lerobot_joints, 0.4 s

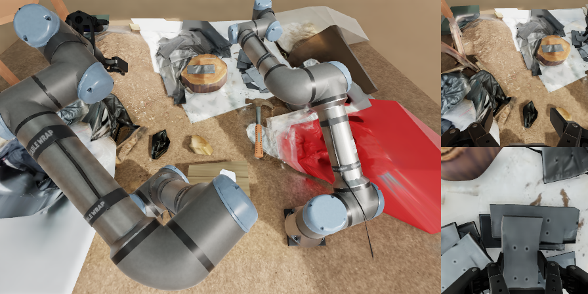R joints -72 -152 -38 -80 90 -66, 860 -164 29, 0 0 -100, 99 -11 0, 54. L joints -45 -54 -110 -85 69 42, 380 360 416, 48 -3 -88, -2 -100 2, 88. Camera -194 39 1002, 48 -2 -88, -1 -100 2
{"right_j1.pos": -72.0, "right_j2.pos": -152.2, "right_j3.pos": -38.2, "right_j4.pos": -79.9, "right_j5.pos": 90.0, "right_j6.pos": -66.1, "right_grip.pos": 61, "left_j1.pos": -45.4, "left_j2.pos": -53.7, "left_j3.pos": -110.4, "left_j4.pos": -85.4, "left_j5.pos": 69.1, "left_j6.pos": 41.7, "left_grip.pos": 100}

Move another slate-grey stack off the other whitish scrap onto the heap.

{"right_j1.pos": -72.1, "right_j2.pos": -152.3, "right_j3.pos": -38.2, "right_j4.pos": -79.7, "right_j5.pos": 90.0, "right_j6.pos": -66.1, "right_grip.pos": 49, "left_j1.pos": -45.4, "left_j2.pos": -53.7, "left_j3.pos": -110.4, "left_j4.pos": -85.4, "left_j5.pos": 69.1, "left_j6.pos": 41.7, "left_grip.pos": 100}
